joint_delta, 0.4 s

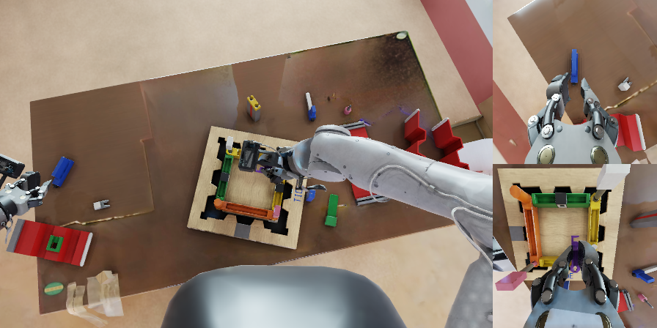R joints 15 -65 -40 -86 -6 -18 22, 445 -22 103, 9 50 -86, 99 -15 2, 9. L joints -2 -7 48 -73 11 -24 15, 390 560 77, 68 -23 -70, -32 -95 0, 19. Camera 190 16 1005, 28 1 -96, 4 -100 0

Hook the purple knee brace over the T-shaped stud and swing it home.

R482506493500467512467491 L500500500500500500500501
